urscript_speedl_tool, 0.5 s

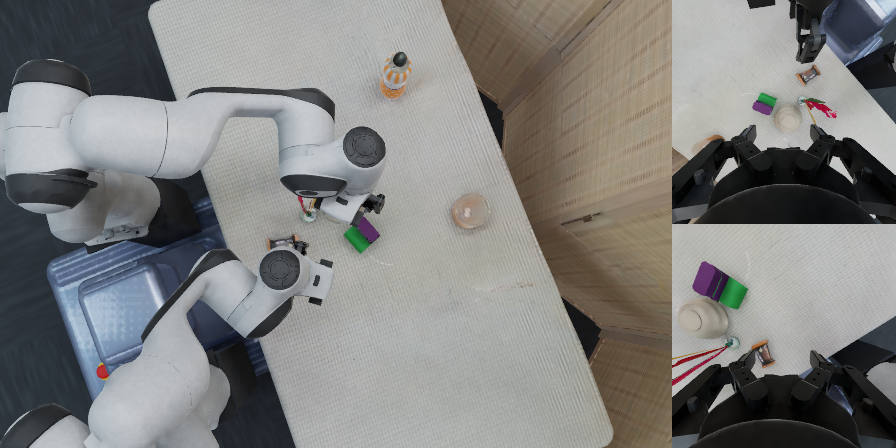R -91 1351 32, 1 100 0, -28 0 -96, 85. L 23 1255 189, -6 99 -10, -90 -1 43, 85. Camera 1495, 0 99 11, 100 0 0

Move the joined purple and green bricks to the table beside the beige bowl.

speedl(in_tool([-0.039, -0.043, 0.059, -0.01, 0.00, -0.32]), a=5) # right
rq_move(0) # right
speedl(in_tool([-0.009, -0.047, 0.098, -0.04, 0.06, 0.28]), a=5) # left
rq_move(0) # left
